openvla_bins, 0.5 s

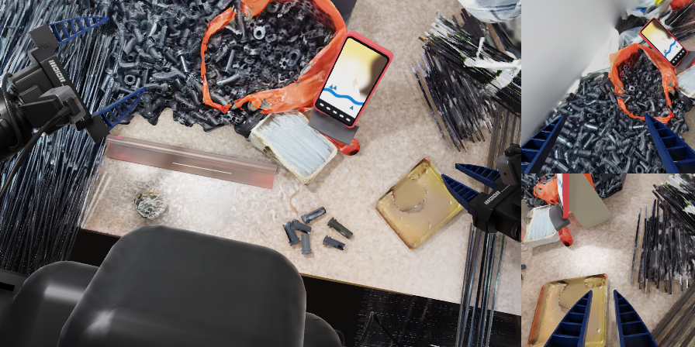R 316 4 987, -56 -41 72, 78 -55 29, 28. L -198 -160 844, 78 -53 33, 39 83 40, 102. Camera 1032, 0 -16 -99

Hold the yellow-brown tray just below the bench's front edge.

129 132 134 128 128 130 66 128 128 128 128 128 128 255
